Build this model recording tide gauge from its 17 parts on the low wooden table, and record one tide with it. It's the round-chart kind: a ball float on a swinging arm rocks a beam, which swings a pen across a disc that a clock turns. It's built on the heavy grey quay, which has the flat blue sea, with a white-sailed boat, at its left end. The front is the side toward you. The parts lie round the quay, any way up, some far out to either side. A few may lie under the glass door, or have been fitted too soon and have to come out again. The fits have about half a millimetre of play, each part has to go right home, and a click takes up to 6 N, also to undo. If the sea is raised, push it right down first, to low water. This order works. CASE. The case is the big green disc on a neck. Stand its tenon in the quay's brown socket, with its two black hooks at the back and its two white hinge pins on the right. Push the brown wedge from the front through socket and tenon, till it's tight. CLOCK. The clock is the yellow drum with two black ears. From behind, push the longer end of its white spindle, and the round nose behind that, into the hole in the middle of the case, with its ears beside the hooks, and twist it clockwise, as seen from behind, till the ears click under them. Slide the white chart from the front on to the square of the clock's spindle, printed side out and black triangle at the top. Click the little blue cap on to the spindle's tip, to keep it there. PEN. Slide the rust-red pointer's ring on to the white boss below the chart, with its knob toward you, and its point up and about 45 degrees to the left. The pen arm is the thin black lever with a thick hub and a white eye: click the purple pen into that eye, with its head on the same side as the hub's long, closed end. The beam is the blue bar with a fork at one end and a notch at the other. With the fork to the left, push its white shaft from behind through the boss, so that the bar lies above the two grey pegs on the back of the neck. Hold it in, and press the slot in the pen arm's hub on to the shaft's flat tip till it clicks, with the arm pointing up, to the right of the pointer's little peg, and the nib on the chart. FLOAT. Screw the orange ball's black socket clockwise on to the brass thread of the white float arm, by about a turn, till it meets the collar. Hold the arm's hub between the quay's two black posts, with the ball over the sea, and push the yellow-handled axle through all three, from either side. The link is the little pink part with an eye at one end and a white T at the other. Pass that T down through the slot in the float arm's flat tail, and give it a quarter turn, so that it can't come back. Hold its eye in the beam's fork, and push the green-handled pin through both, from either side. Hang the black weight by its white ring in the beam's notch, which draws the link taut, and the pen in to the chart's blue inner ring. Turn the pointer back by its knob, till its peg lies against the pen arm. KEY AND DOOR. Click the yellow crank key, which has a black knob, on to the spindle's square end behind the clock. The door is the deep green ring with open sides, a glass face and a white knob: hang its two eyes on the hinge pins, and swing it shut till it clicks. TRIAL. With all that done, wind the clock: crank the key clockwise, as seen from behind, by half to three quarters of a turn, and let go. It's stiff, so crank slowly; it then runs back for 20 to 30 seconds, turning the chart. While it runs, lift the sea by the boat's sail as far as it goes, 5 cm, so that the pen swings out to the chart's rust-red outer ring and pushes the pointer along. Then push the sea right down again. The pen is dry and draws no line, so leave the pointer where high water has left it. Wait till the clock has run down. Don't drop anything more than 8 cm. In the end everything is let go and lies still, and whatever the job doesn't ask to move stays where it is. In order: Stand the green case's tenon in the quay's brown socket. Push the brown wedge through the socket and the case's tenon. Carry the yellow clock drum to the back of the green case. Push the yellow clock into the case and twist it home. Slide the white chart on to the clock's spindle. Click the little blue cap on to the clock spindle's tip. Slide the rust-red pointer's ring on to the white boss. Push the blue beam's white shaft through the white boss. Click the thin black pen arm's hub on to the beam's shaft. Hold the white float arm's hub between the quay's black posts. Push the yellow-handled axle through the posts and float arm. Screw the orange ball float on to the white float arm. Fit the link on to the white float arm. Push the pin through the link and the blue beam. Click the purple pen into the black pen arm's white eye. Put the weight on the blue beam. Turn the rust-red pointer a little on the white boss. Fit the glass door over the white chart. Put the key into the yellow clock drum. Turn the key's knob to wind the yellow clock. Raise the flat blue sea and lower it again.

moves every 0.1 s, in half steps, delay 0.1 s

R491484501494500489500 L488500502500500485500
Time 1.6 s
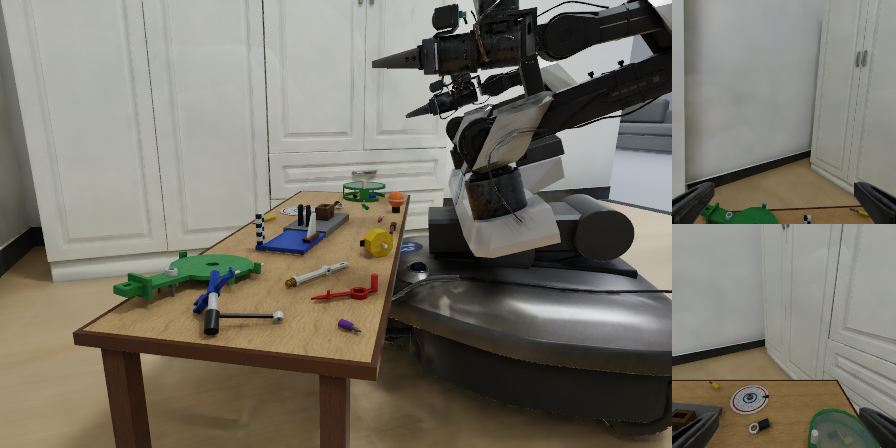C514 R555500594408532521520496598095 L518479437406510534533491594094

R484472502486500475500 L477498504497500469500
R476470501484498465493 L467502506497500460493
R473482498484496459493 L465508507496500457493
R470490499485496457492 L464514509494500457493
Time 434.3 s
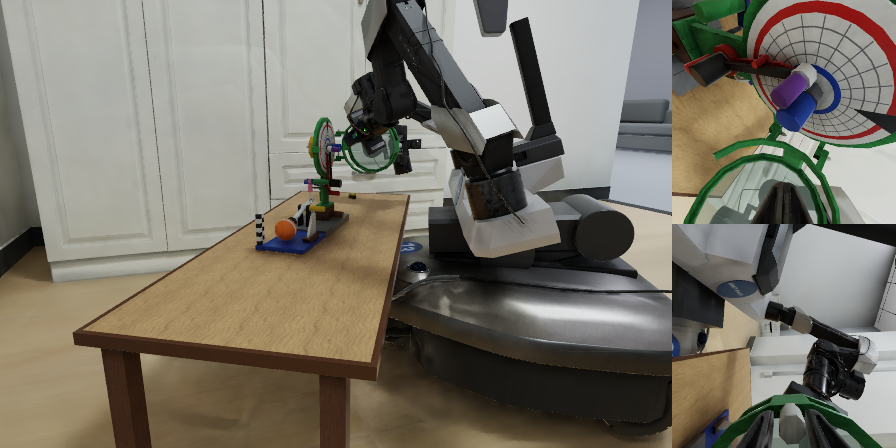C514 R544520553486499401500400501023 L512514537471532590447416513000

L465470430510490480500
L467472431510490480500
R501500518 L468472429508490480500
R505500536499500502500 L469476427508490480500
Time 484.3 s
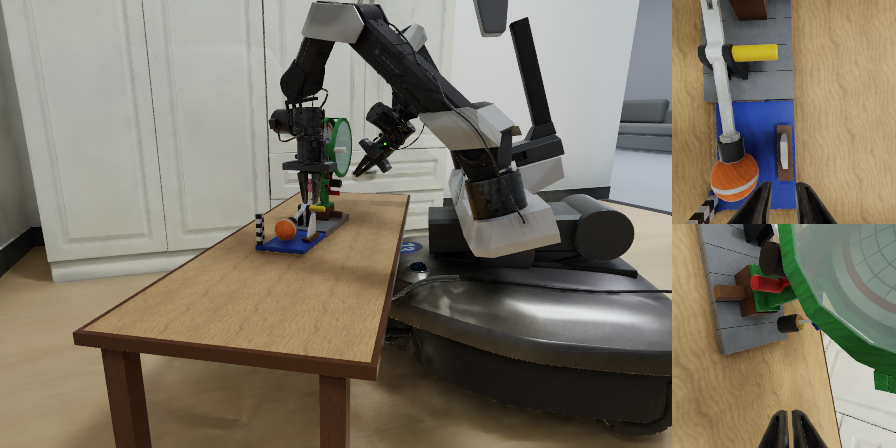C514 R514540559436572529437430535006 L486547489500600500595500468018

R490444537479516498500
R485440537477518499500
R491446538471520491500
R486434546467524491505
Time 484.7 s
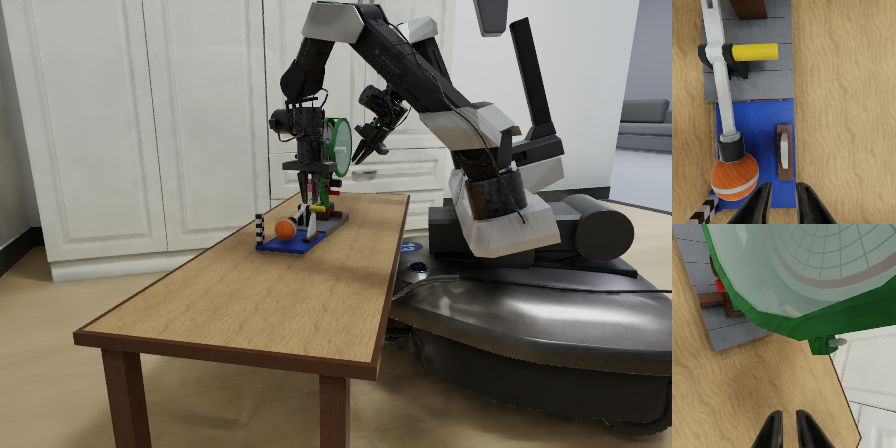C514 R514532565445580522437442552011 L486547489499600500595501468018

R481432546466526493505
R482438545469526492505
R483442543470524490500
R483448538470524490500
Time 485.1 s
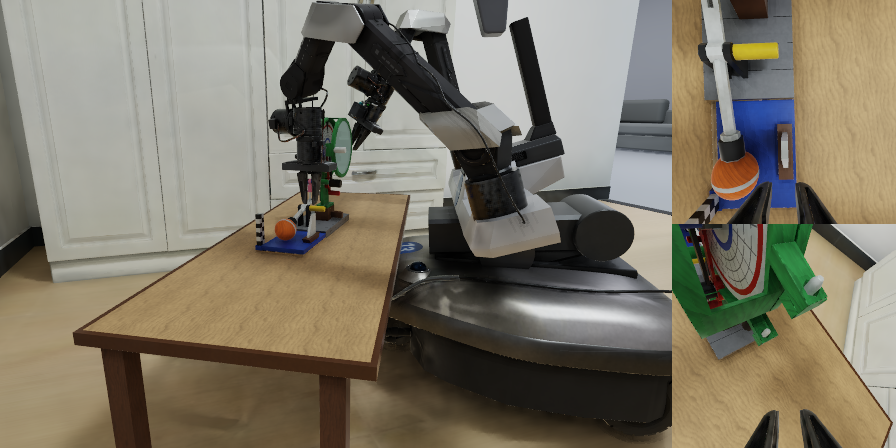C514 R512522571455589509441463572017 L486547489499600500595501468018

R481452538470526490500
R481460531470526488505
R482466529471526486505
R481472525471524486505
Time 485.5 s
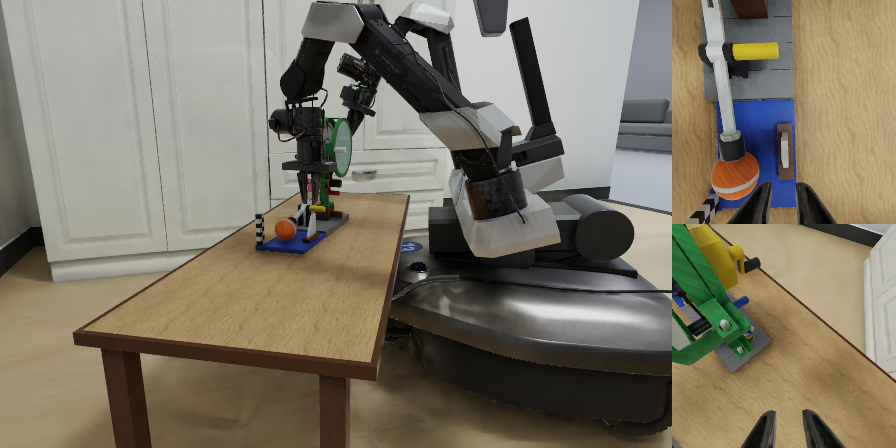C514 R509513575463593494451486586021 L485547489499600500595501468018

R480476522472522484500
R480480518472522484500
R479482515472524484500
R478488511472524484500
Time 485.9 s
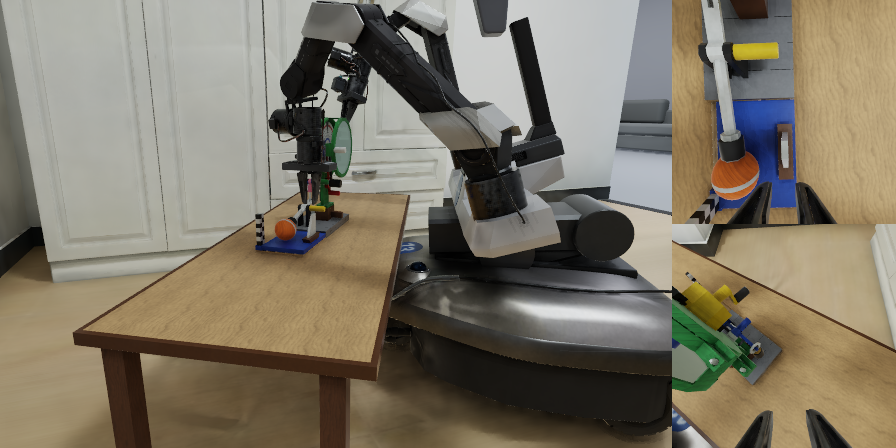C514 R505507576470593478463510593024 L485547489499600500595501468018

R477490508470522484500
R478496502470520484500
R477498499470522484500
R474502494470522484500
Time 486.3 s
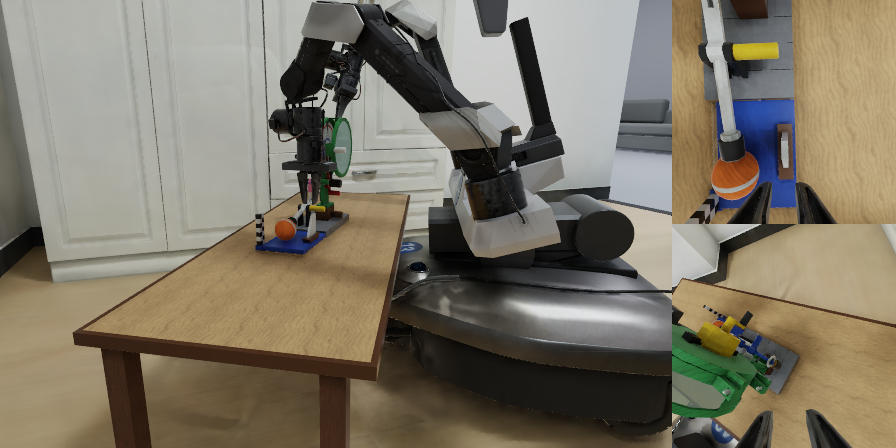C514 R501504576475589462479533592024 L485547489499600500595501468018

R472504489470520484500
R473510483470520484500
R470514477468520483500
R468520468468518483500
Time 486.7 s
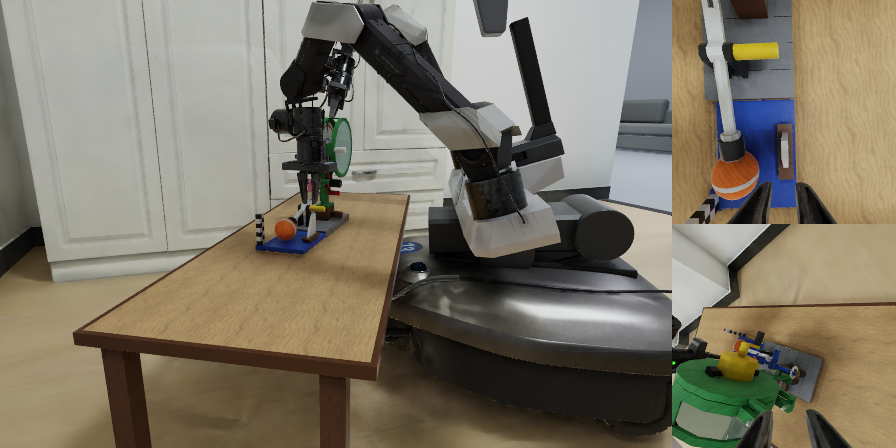C514 R496503572476581446497555584024 L485547489499600500595501468018

R464524460469516486500
R467536448473514487500
R472542441477510489500
R483540446481506488500
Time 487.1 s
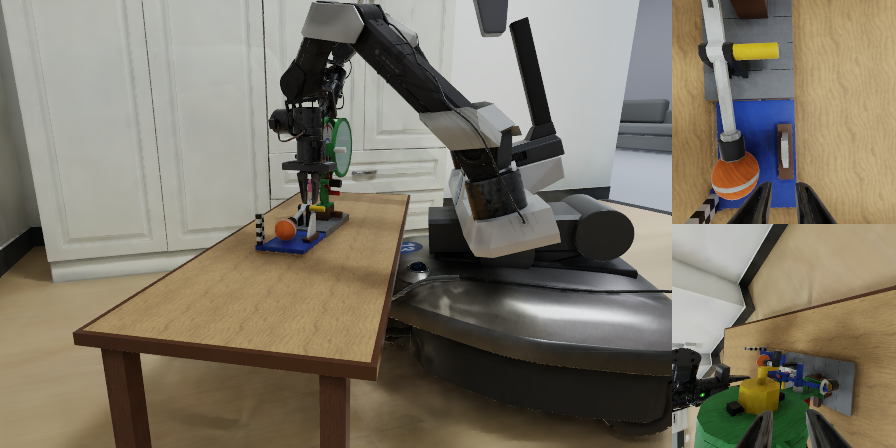C514 R488507565474571434512570570024 L485547489499600500595501468018

R489534452488502491500
R492530460491500494500
R495526464493498497500
R497522471495500496500
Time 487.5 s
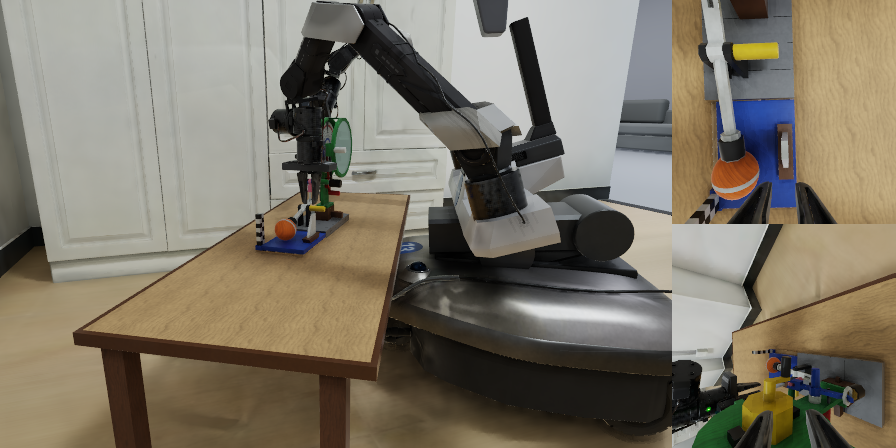C514 R484512558474566430518575564024 L485547489499600500595501468018

R499518476
R500514478496498499500
R499514480
R500514483497500497500
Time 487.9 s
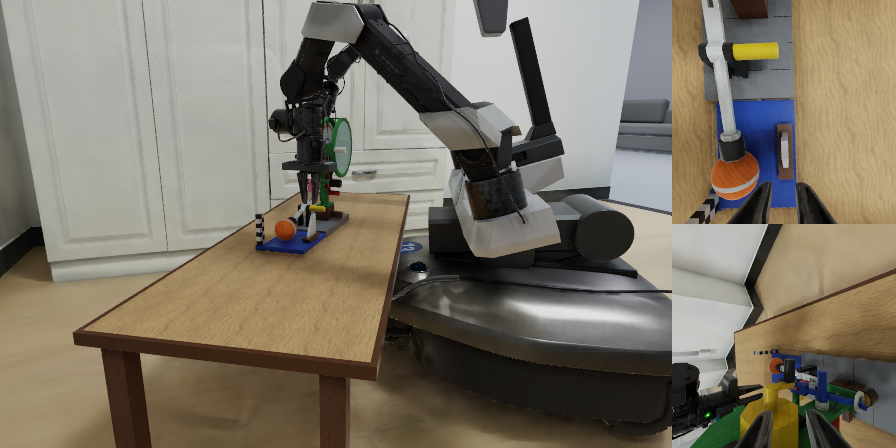C514 R483515554475565428519576562024 L485547489499600500595501468018

R500512483
R500512483
R501508487
R504506491
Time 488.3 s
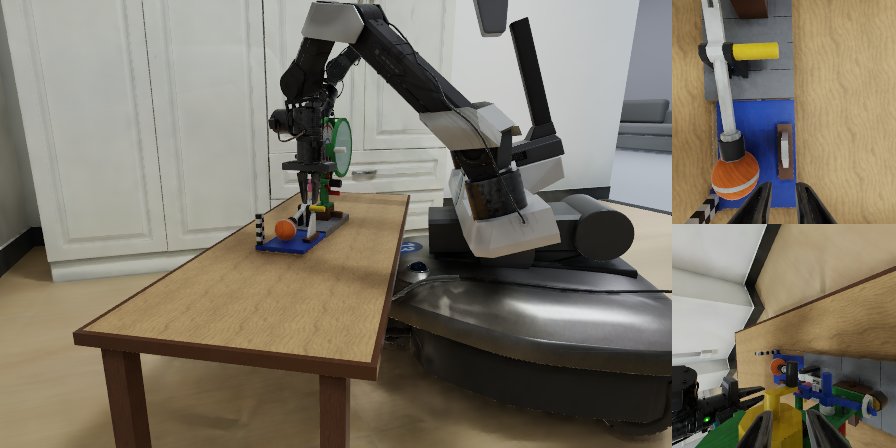C514 R482516552475564428520577561024 L485547489499600500595501468018

R504504495
R504502495
R503502497
R503502497
R503502497
R503502497
hold
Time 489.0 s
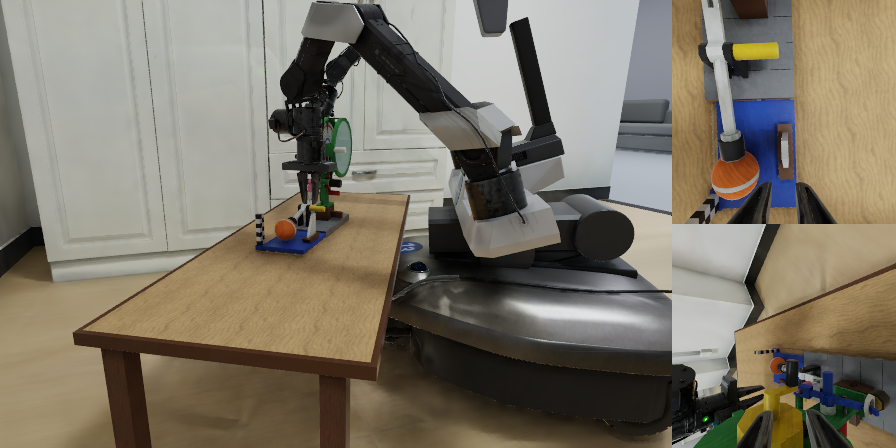C514 R482517551475564428520577561024 L485547489499600500595501468018

hold
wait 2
R484516491499502497500
R471528482
R468536478499502497500
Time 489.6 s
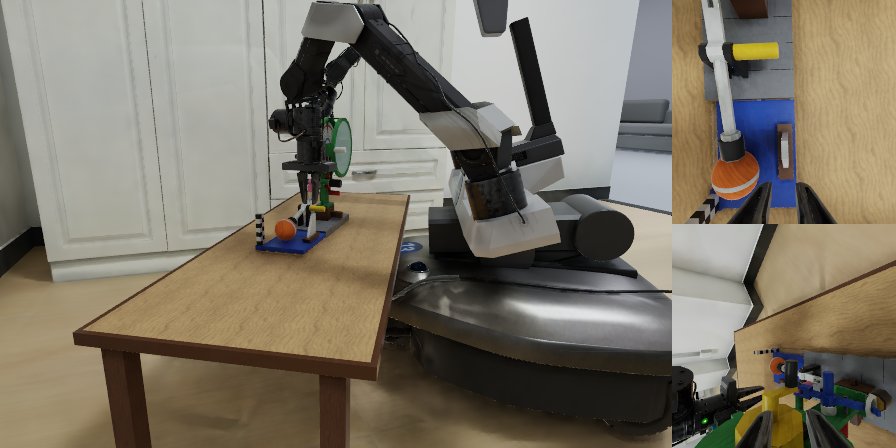C514 R481518550476564427521577561024 L485547489499600500595501468018

R479530483
R485524483
R486520486501500498500
R487518484
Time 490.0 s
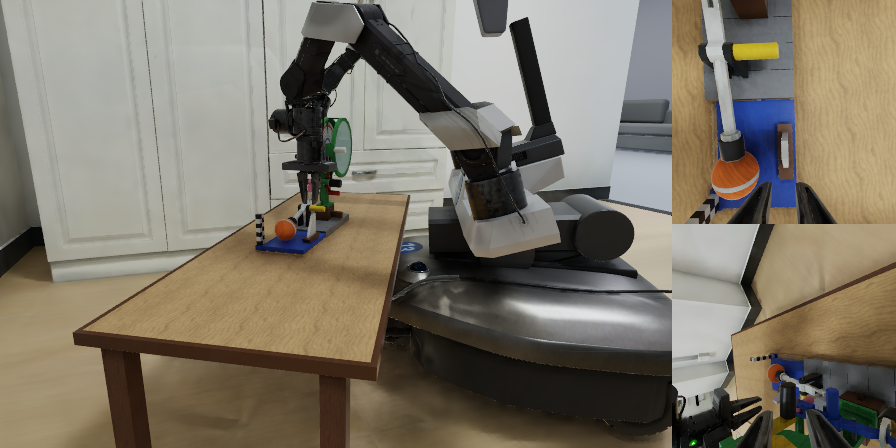C514 R477523547476565428523576560024 L485547489499600500595501468018

R488516487
R492512488
R494510489
R494510489
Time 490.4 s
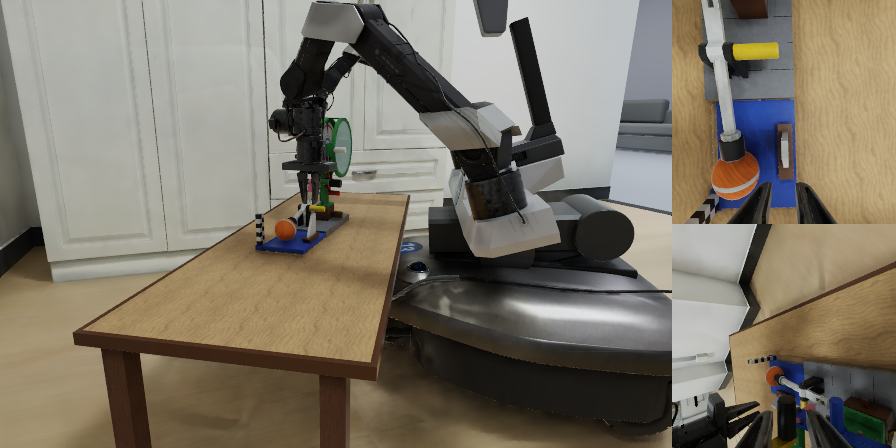C514 R476526545476565428523576561024 L485547489499600500595501468018

R494510487
R495508491
R496504494500500500476
R496500499500502500476
